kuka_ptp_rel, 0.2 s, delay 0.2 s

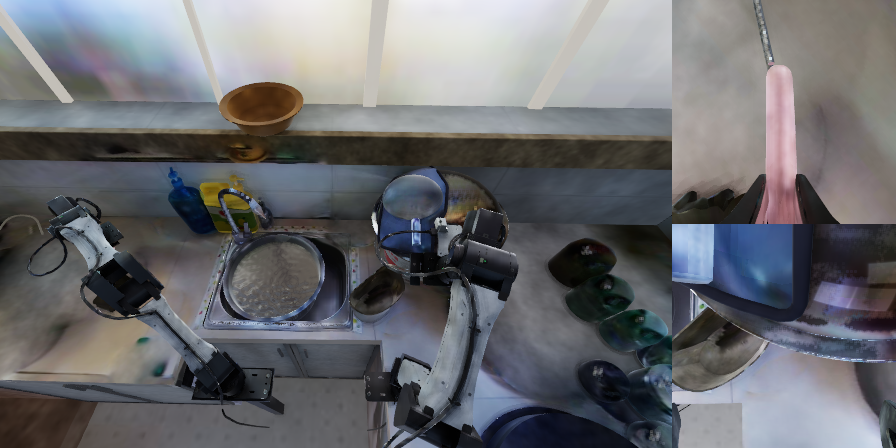R joints -22 64 91 -92 -11 -19, 196 -273 314, 47 2 -88, 0 -100 -2, 98. L joints 52 140 139 -61 -1 0, 359 686 136, 28 37 -89, 78 -62 -1, 14. Camera -122 -49 887, 62 1 -79, 2 -100 0

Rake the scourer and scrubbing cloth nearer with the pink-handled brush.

L: PTP_REL {A1 -0.12, A2 -0.07, A3 -0.28, A4 0.08, A5 -0.30, A6 -0.22}
L: GRIP(0.0)
